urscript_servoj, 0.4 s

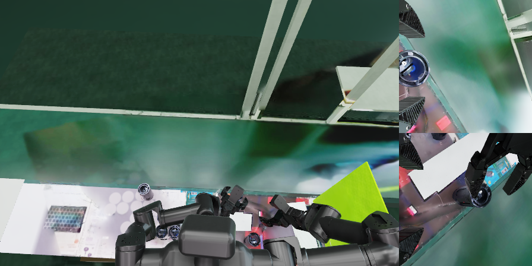R joints 8 -114 48 -133 -61 0 -1, 249 -315 213, 32 39 -86, 77 -64 0, 85. L joints -33 11 -76 -102 68 37 60, 343 -182 178, 58 -40 -71, -57 -82 0, 86. Camera -4 28 1489, 48 -1 -88, 1 -100 1
servoj([0.1399, -1.9840, 0.8377, -2.3198, -1.0622, -0.0068, -0.0241]) # right
rq_move(49) # right
servoj([-0.5787, 0.1935, -1.3346, -1.7887, 1.1902, 0.6471, 1.0475]) # left
rq_move(46) # left

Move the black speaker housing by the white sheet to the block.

servoj([0.1383, -1.9849, 0.8385, -2.3175, -1.0632, -0.0071, -0.0241]) # right
rq_move(48) # right
servoj([-0.5670, 0.1878, -1.3425, -1.7664, 1.1700, 0.6256, 1.0368]) # left
